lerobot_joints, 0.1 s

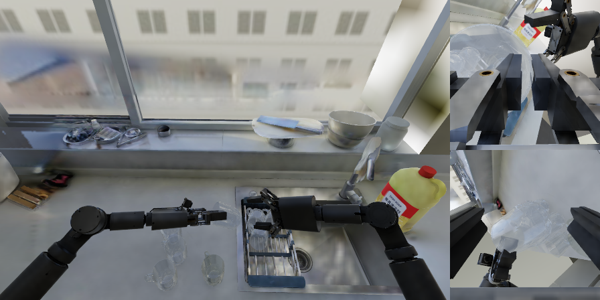R joints -80 73 83 -104 66 73 60, 525 -91 213, 36 79 -50, -54 -26 -80, 74. L joints -99 -85 121 -100 -70 52 17, 503 10 234, 21 -95 -22, -69 -30 66, 8. Torso joints 309. Base. Camera 116 0 805, 78 -1 -63, 0 -100 0
{"right_j1.pos": -80.1, "right_j2.pos": 73.5, "right_j3.pos": 83.3, "right_j4.pos": -103.7, "right_j5.pos": 66.3, "right_j6.pos": 73.0, "right_j7.pos": 59.8, "right_grip.pos": 96, "left_j1.pos": -98.6, "left_j2.pos": -84.9, "left_j3.pos": 121.0, "left_j4.pos": -99.9, "left_j5.pos": -69.9, "left_j6.pos": 52.2, "left_j7.pos": 17.4, "left_grip.pos": 10, "t1.pos": 309.0, "forward.pos": 0.0, "left.pos": 0.0, "turn_left.pos": 0.0}

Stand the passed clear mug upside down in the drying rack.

{"right_j1.pos": -80.7, "right_j2.pos": 74.3, "right_j3.pos": 85.4, "right_j4.pos": -100.8, "right_j5.pos": 70.2, "right_j6.pos": 74.0, "right_j7.pos": 62.4, "right_grip.pos": 100, "left_j1.pos": -97.9, "left_j2.pos": -86.5, "left_j3.pos": 116.8, "left_j4.pos": -94.1, "left_j5.pos": -80.8, "left_j6.pos": 52.9, "left_j7.pos": 29.9, "left_grip.pos": 0, "t1.pos": 309.0, "forward.pos": -0.1, "left.pos": 0.0, "turn_left.pos": 0.0}
